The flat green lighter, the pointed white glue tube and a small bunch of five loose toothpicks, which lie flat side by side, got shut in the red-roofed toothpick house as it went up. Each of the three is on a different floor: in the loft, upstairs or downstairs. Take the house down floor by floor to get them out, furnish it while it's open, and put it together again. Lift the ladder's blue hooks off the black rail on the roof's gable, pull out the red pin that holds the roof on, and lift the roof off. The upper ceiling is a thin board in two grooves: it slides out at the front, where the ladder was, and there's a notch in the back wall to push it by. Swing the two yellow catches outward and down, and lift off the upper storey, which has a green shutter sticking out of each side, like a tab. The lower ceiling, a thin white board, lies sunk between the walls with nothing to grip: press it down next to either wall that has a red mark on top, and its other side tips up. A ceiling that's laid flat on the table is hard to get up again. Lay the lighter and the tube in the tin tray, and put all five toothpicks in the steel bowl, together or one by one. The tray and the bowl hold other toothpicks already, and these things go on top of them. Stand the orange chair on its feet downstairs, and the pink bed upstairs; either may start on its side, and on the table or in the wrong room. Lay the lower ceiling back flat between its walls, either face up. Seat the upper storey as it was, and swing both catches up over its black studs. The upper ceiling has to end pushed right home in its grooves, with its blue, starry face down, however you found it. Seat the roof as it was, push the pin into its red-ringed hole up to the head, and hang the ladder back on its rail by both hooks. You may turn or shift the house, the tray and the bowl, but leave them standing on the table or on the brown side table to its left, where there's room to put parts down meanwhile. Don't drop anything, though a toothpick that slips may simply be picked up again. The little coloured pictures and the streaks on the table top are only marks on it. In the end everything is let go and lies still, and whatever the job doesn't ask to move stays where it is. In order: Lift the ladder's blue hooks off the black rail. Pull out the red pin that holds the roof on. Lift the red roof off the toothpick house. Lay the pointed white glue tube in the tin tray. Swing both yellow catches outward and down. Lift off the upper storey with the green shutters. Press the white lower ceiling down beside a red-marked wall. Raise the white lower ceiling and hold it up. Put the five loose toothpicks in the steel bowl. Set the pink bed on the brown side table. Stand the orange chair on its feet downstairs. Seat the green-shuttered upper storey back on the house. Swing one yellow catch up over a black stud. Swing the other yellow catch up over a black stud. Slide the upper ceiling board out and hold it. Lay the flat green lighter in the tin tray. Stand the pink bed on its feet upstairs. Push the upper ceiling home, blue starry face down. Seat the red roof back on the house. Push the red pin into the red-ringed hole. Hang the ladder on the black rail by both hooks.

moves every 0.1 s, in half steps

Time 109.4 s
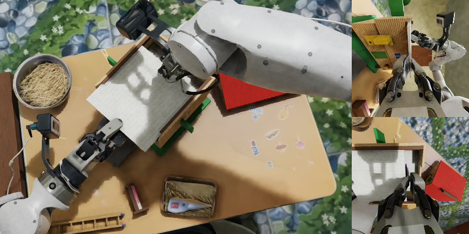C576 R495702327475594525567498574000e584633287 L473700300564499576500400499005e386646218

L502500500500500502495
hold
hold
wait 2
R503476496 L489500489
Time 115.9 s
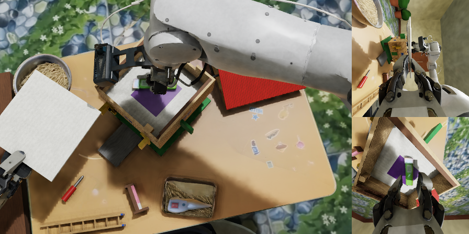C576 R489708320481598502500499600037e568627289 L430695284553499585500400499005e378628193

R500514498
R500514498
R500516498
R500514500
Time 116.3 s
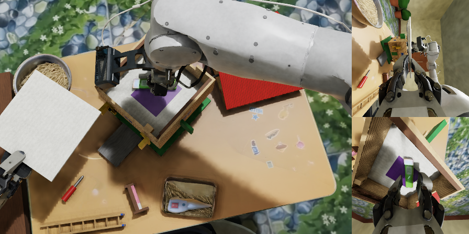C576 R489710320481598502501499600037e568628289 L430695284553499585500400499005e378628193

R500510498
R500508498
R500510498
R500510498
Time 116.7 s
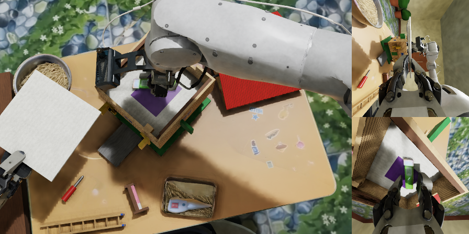C576 R489712320481598502501499600037e568628289 L430695284553499585500400499005e378628193

R500510500
R498508500
R500500500
R500500500
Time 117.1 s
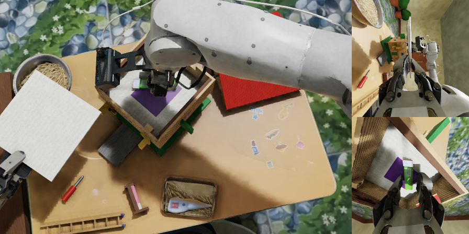C576 R489712321481598502501498600037e567629289 L430695284553499585500400499005e378628193

hold
hold
hold
hold
R500500498500500500473
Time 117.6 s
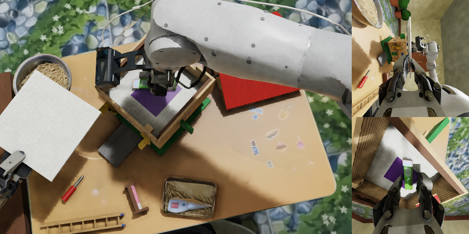C576 R489712321481598502500498600032e567629289 L430695284553499585500400499005e378628193

R500500498500500500473
R500500498500500500483
R500500500500500500490
R500500500500500500490
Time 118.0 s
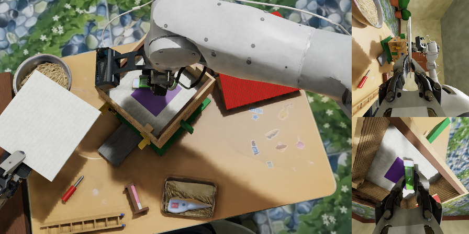C576 R489712321481598502500498600021e567628289 L430695284553499585500400499005e378628193

R500500500500500500490
R500476498
R501450496
R498418500
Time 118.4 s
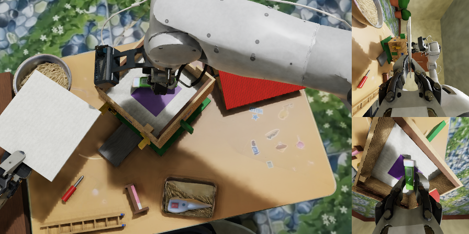C576 R489706320482598501500499600021e568626289 L430695284553499585500400499005e378628193

R496402503
R495434505
R495474505
hold
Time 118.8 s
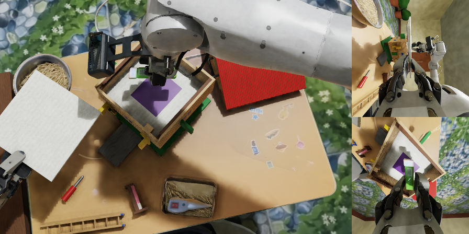C576 R489696320481598502500499600021e571621289 L430695284553499585500400499005e378628193

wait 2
R519486450487496508490
R537472402472492514490
R546466383467488518490
R544466383467488518490
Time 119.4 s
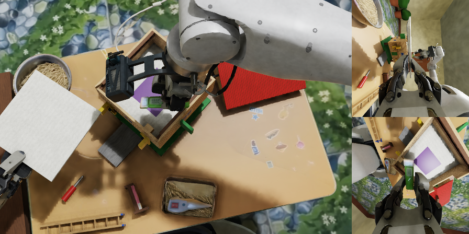C576 R496690301472594481494518598021e584622287 L430695284553499585500400499005e378628193

R541490390472490514490
R537512400476492511490
R532552413499502496490
R528582427521510479490
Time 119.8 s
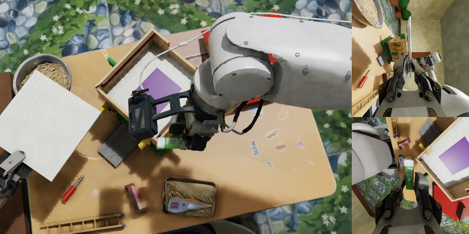C576 R502694286469591473493526596021e595625284 L430695284553499585500400499005e378628193

R522602426526508473490
R519612432526508473490
R521620434526508473490
R521622432526508473490
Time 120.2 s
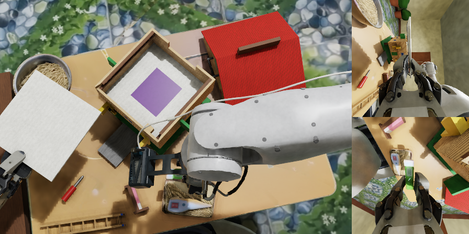C576 R506715275486599496505505600021e588630286 L430695284553499585500400499005e378628193

R514574453514504484490
R505526474501498494490
hold
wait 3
R499520504500508500490
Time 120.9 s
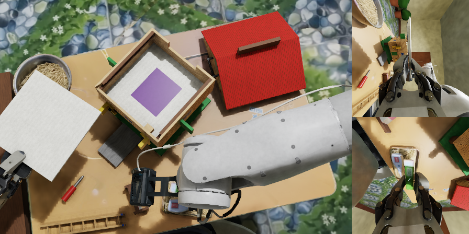C576 R508725269493600502508498600021e581634287 L430695284553499585500400499005e378628193

R499540508500518500490
R501538506500512500490
R502526500
R500514500
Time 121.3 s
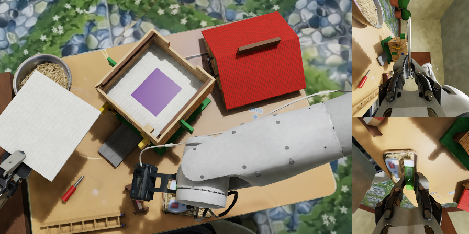C576 R508731270494600502514499599021e581637286 L430695284553499585500400499005e378628193

R500510500
R500506500500500500514
R500502500500500500509
R500502500500500500506
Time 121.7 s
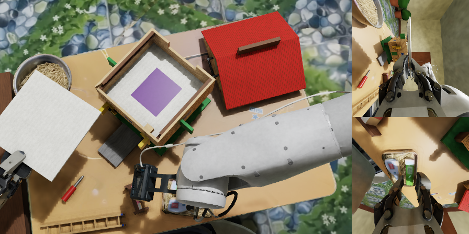C576 R508732270494600502514499599030e580638286 L430695284553499585500400499005e378628193

hold
hold
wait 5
R492474499501498504500
R484448498501496510500
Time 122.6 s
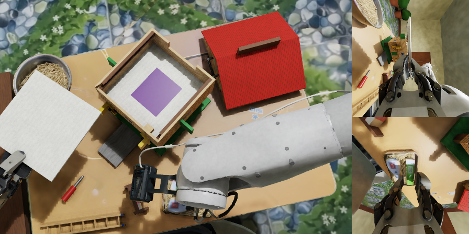C576 R507729269492600502513499599030e582637286 L430695284553499585500400499005e378628193

R464452495496488530510
R449468491494480546510
R445482489493476554516
R442488484493474556511e565536466
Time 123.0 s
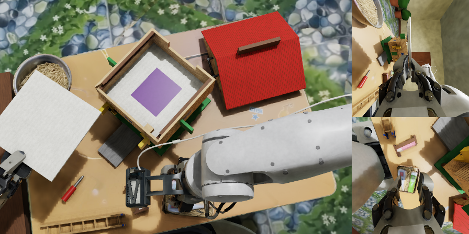C576 R495723268459591495496504600045e592638283 L430695284553499585500400499005e378628193

R444492484491476555516e553544467
R441494486491478555511
R445496491491478553515
R447496491491478551510
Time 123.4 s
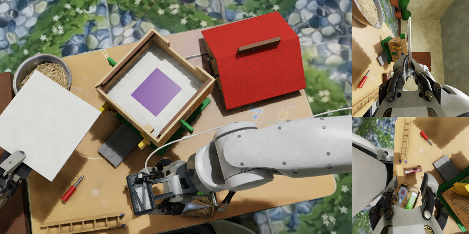C576 R483721264428566479475504597064e598646278 L430695284553499585500400499005e378628193

R450498493494480548513
R450498493494482546509
R472502498495490526505e485534490
R494506503e497518492
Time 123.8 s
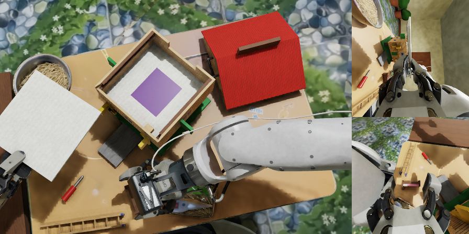C576 R475721262417546468464500593075e595653276 L430695284553499585500400499005e378628193

R497498504
R501500504
R501500504
R501500504
hold
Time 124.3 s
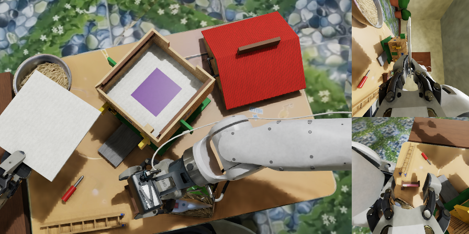C576 R475721263417546468464500593075e595654276 L430695284553499585500400499005e378628193

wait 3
R499522504
R497544508500502500500
R498550502
R500544498
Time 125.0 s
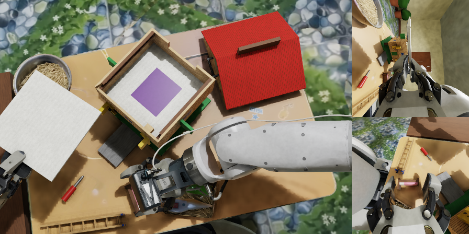C576 R475728264417546469465499594075e593656276 L430695284553499585500400499005e378628193

R500530498
R499520496
R499512496
R501510496
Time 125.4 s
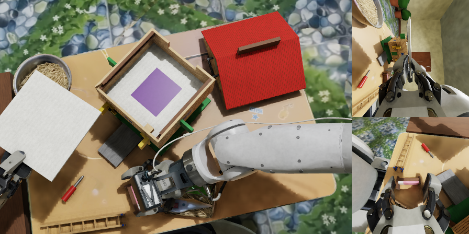C576 R475732264417546469465500594075e591658275 L430695284553499585500400499005e378628193

R500506498500500500474
R498500498500500500474
R498500498500500500483
R498500498500500500483
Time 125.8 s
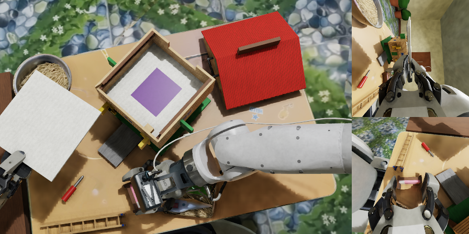C576 R475732264417546469465500594066e591658275 L430695284553499585500400499005e378628193

R498500498500500500483
R498488498
R500476498
R500456500
R499444504
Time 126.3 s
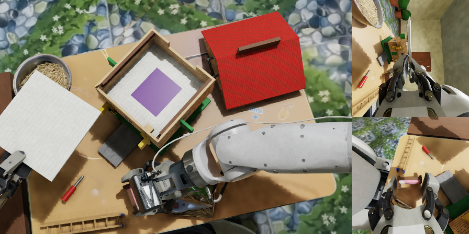C576 R475727263417546469465500594066e593656275 L430695284553499585500400499005e378628193

R497460504e517494496
R497484504e509504495
hold
hold
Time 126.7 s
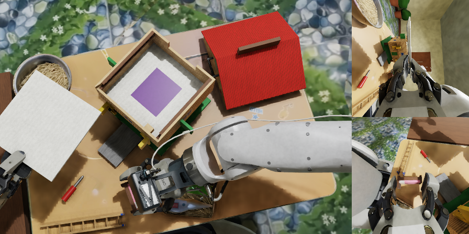C576 R475724264417546469465500594066e595655275 L430695284553499585500400499005e378628193

hold
R499476508494514483490
R500456512488526466490
R496432514485532462490
R496430516485534458490
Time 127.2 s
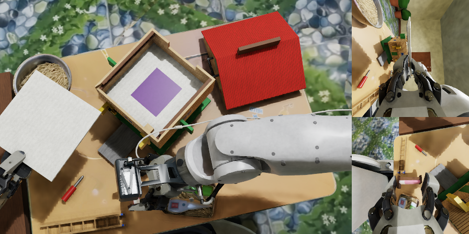C576 R476717266426564480488516598066e595650278 L430695284553499585500400499005e378628193

R494426515486536456490
R492424515484536454490
R494424515484536454490e435470534
R491422519486538454490e423466532
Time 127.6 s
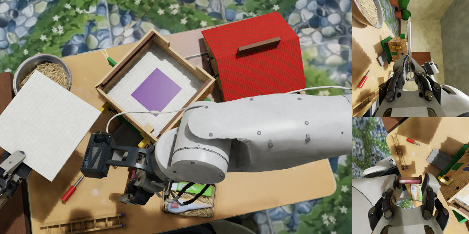C576 R476703269450586488524527593066e584642284 L430695284553499585500400499005e378628193

R491424521484540454490
R492428527482542449490
R493436537484542450490
R494444546486542452490
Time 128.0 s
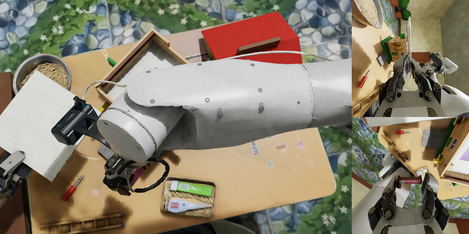C576 R476691272478597486555524580066e568632289 L430695284553499585500400499005e378628193

R502462563491542460490
R508476574494542467490e452426498
R517498597499540476490e472442496
R524514622508536483490
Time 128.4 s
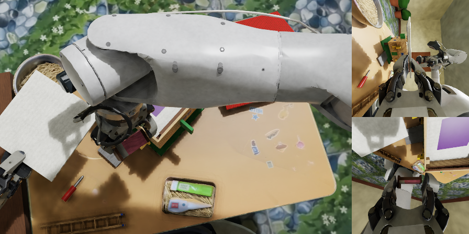C576 R478687289498599485582510557066e556619289 L430695284553499585500400499005e378628193

R530530625506536485490
R528536623506536487490
R528536613506532487490
R527532602504530486490e453498490
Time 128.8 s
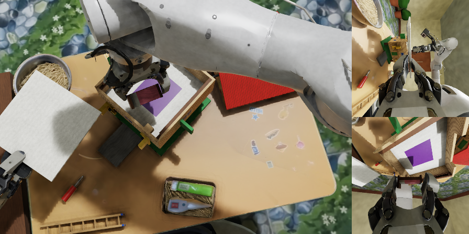C576 R483692310503599488592502539066e552620288 L430695284553499585500400499005e378628193

R514518558503518492490e467492492
R508504529504506497490
R499500504
hold
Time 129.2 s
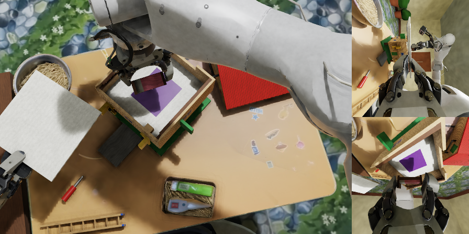C576 R485695317506599488595498532066e548619287 L430695284553499585500400499005e378628193

hold
hold
R502524502
R502550502502502500490
R502564500
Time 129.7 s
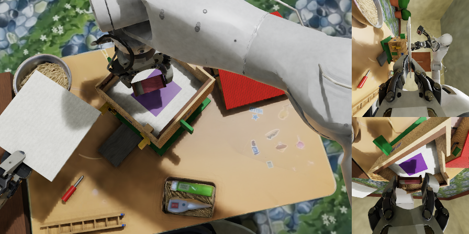C576 R485701318505599489595498531066e548622287 L430695284553499585500400499005e378628193

R504562499
R502546500e492510497
R500530500e490498497
R505514507
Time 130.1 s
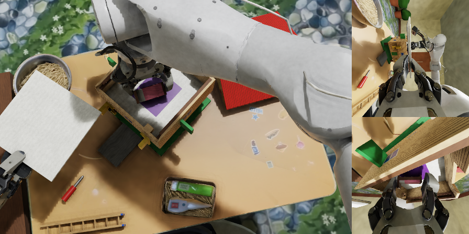C576 R485709317506599489595498531066e546625286 L430695284553499585500400499005e378628193

R503508504
R500504500500500500514
R500504500500500500510
R500502500500498500507
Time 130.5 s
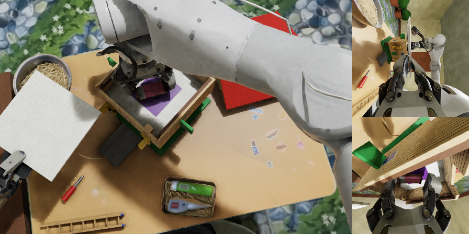C576 R485710317506599489595498531075e546626286 L430695284553499585500400499005e378628193

hold
hold
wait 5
R502466500 L541508479500508500495
R502432500 L580518458502516502495
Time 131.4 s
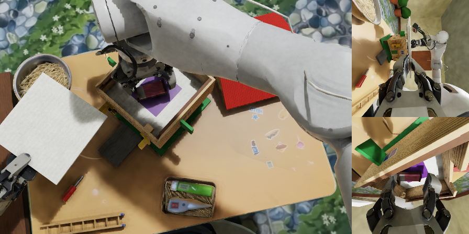C576 R485706317506599489595498532075e547623287 L435696281557499582501400498005e378630193

R517426510506502503500 L600522447500520500495
R534438515509502505500 L598522446498518498495
R560464522513502506512 L559512467498510498495
R573480526515500506512e590458506 L520504488
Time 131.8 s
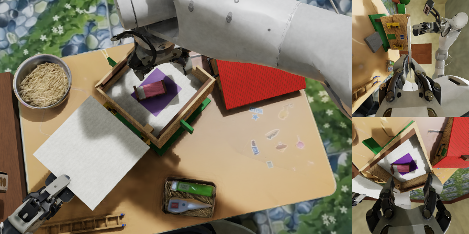C576 R494696321503600497595498530082e560615288 L450699273565499576501400498005e379634193

R589494528517500506517e603466499 Le502504486
R602500534522502505511 Le504504486
R608504534521502507516
R608504534521502509511
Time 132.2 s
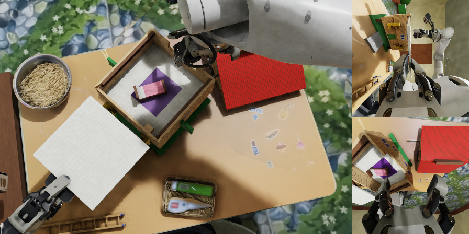C576 R514696329498599513596498529102e582612287 L450700273565499576501400498005e379635192

R608510540523502509513
R609516543523502507508
R609528549523504507500
R608536557525504509500e588544457
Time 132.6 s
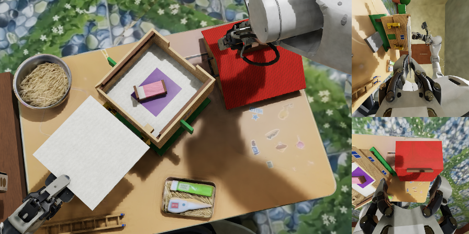C576 R536700341493595531596498527112e601615280 L450700273565499576501400498005e379635192

R565528531513502506500e552536473
R518514500
R492498497
R496498497
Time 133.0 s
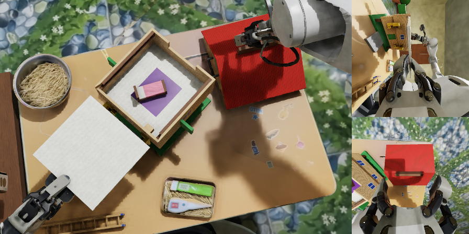C576 R542703343491594534596499526112e607618277 L450700273565499576501400498005e379635192

hold
hold
hold
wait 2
L507498509
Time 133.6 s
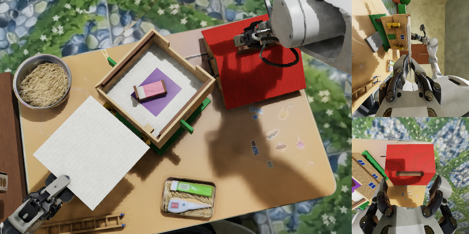C576 R541703343491594534596499527113e607618277 L450700273565499576501400498005e379635192

L515496520
L517496522
L515498520
L508504513
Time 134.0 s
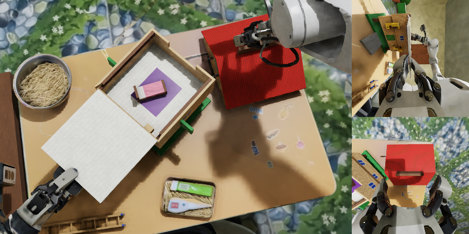C576 R541702343491594534596499527113e607618277 L454700276565499576500400499005e380637193

L503508508
L501508508
L501504508
L505502511e505512491
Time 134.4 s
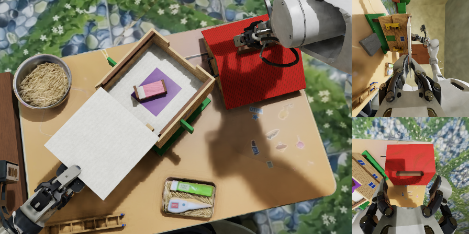C576 R541702343491594534596499527113e607618277 L455700278565499576500400498005e381639193

L508502515e508516489
L514500518
L517500522
L526498534
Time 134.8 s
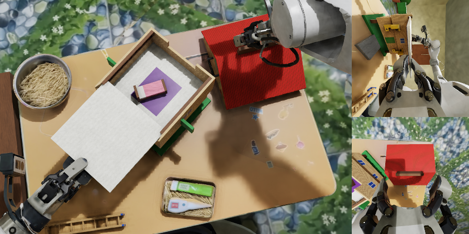C576 R541702343491594534596499527113e607618277 L458701282565500576501400499005e383643193

L535496543
L542496552
L542498552
L527498538
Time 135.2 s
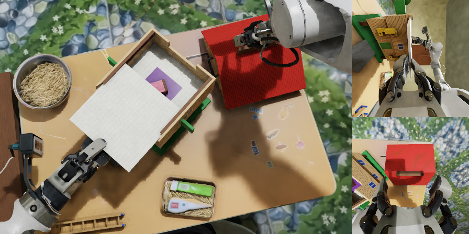C576 R541702343491594534596499527113e607618277 L466701291565499576501400499005e386650197

L522498531e515526506
L520500529e516526504
L519500527
L513500522
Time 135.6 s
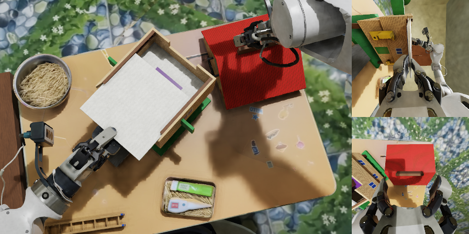C576 R541702343491594534596499527113e607618277 L470700296565499576500400499005e389654198

L512500518
L508500515
L508500515
L508500513
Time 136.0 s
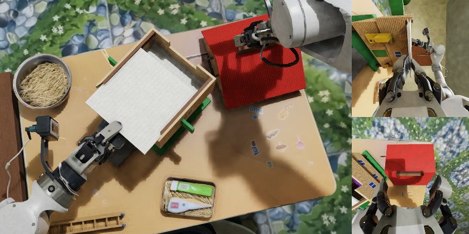C576 R541702343491594534596499527113e607618277 L473700299565499576500400499005e390657200

L505500511
L503500510
L505500511
L503500506500500500514
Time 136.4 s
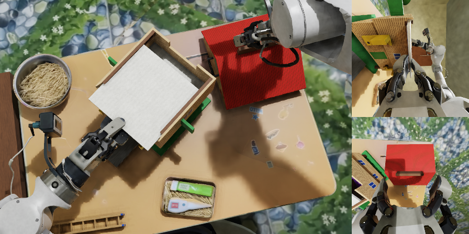C576 R541702343491594534596499527113e607618277 L474700300565499576500400499005e391658201

L499500504500500500511
L498500502500500500509
hold
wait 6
L479502477501500504500
